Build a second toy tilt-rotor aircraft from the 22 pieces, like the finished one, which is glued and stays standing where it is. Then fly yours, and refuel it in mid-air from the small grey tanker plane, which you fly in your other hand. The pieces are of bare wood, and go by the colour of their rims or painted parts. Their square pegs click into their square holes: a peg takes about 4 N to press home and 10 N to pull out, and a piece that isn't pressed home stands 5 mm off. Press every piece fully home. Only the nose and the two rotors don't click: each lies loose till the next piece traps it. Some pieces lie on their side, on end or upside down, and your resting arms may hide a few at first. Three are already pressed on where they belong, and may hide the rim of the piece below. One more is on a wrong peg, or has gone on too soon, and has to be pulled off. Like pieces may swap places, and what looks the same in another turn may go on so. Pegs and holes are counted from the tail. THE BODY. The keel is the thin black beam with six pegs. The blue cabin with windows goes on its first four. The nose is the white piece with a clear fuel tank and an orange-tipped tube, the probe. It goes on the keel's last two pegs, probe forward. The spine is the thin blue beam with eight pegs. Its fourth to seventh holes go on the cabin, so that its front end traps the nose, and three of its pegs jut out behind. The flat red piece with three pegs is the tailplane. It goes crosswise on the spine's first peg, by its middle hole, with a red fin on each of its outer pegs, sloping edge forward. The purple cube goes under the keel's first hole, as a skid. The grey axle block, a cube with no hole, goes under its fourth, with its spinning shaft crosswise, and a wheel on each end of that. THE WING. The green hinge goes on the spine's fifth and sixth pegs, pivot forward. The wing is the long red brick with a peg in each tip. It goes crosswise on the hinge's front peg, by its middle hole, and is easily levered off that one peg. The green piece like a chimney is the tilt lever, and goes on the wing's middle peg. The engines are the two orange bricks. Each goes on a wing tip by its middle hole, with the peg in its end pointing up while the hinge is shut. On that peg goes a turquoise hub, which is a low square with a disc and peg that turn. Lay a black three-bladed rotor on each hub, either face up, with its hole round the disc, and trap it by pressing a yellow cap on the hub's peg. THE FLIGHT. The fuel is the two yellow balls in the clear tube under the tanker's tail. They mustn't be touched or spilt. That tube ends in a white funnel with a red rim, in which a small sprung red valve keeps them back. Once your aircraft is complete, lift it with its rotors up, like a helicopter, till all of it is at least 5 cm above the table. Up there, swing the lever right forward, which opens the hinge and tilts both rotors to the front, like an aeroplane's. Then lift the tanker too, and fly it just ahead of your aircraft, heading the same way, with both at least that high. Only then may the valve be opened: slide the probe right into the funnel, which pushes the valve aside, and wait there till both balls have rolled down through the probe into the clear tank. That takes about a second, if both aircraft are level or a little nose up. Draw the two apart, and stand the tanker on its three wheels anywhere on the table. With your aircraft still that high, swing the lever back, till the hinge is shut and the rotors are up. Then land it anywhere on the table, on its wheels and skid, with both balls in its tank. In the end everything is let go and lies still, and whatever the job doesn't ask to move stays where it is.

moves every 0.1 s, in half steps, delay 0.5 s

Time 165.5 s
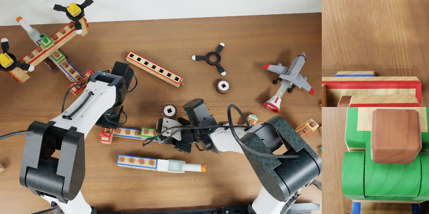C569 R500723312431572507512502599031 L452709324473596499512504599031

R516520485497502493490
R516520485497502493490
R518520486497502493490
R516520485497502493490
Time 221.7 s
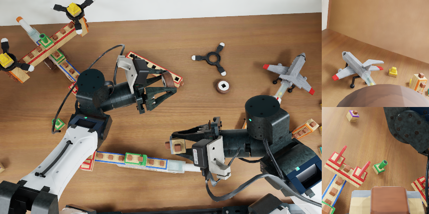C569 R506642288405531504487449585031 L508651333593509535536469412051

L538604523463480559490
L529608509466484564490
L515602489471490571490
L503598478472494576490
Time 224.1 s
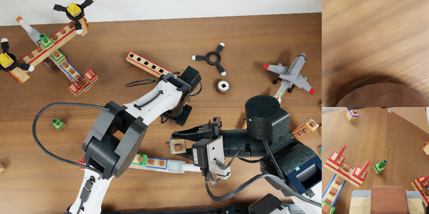C569 R506642288405531505487449585031 L511723331502600501590499457051

L506510493
L505506495
L502502499
hold
L502502499501502502525
L502502499501502502525
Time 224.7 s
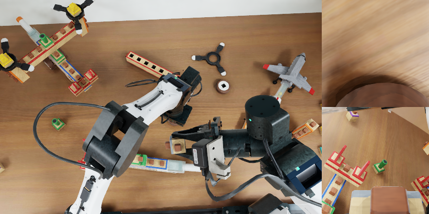C569 R506642288405531505487449585031 L511724330501600501590499456051

L502502499500502500521
hold
hold
hold
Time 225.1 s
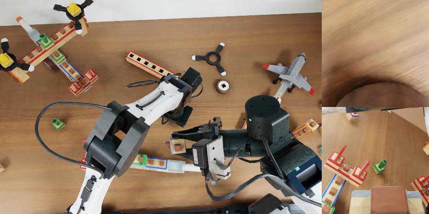C569 R506642288405531505487449585031 L511725330500600501590500456054

L505484505501500496500
L507466512503498495500
L511434515506498493500
L516400520509498490500
L514394520509498490500
L511396515508498492500
L506414508506498493500
L503434505506498493500
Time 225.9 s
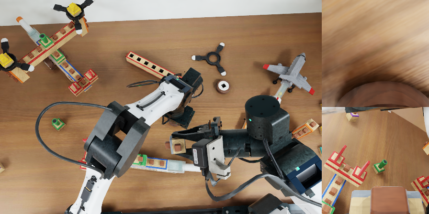C569 R506642288405531505487449585031 L511724330499600501590501456075

L506444508506498491500
L508446510508498492500
L510446511509498490500
L509448512511498490500
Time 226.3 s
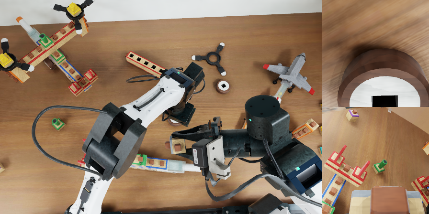C569 R506642288405531505487449585031 L511717329497600498590501456075

L511446513511498490500
L509448512509498490500
L510454511508498492500
L506470510505498495500
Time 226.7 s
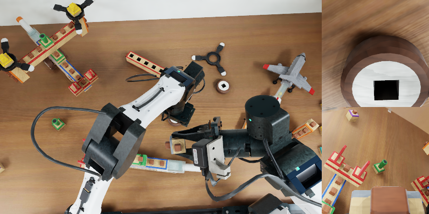C569 R506642288405531505487449585031 L510716328496600497590502456075

L503488505
hold
hold
L500504500
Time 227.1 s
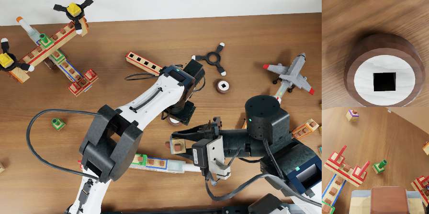C569 R506642288405531505487449585031 L511711330499600500590501456075

L498504500
L498504500
L498506500
L498506500
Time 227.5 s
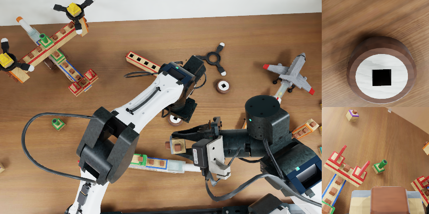C569 R506642288405531505487449585031 L511708330500600501590500456075

L498506500
L498506500
L498504500
L503488505502500499500
L508472510505500497500
L492452492503496497500
L471440473502494499500
L446420440502486499510
L427408417502480499509
L413414399500474500500
L408426392500470500500
L407450390498468501500
L410466393498468501500
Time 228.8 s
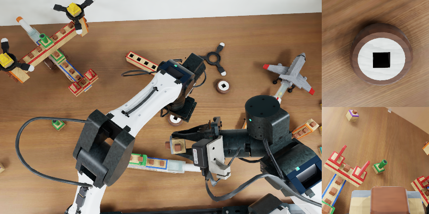C569 R506642288405531505487449585031 L509702328501600501591500458078

L421482407497470503500
L430494420495472503500
L448504443495478503500
L461510456495482505500
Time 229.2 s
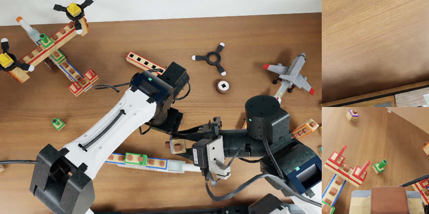C569 R506642288405531505487449585031 L496687311501600502595500468084

L476510472495488505500
L482512481495490505500
L487512487497494503500
L488512489497496503500
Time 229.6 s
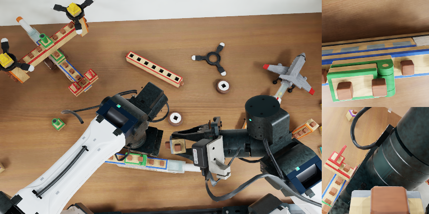C569 R506642288405531505487449585031 L484681296501600502598499481084

L490510489
L490510491
L490510491
L491508494
